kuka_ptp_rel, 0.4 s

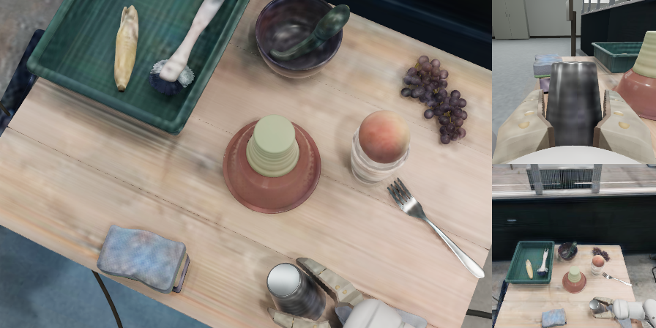R joints -67 96 85 72 -4 78 -95, 374 -115 75, 12 99 -7, 99 -12 0, 72. Camera 208 -121 1101, 29 13 -95, 41 -91 0

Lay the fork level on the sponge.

PTP_REL {A1 -0.46, A2 -0.25, A3 -0.43, A4 -1.58, A5 0.56, A6 1.77, A7 -0.32}
GRIP(99.7)
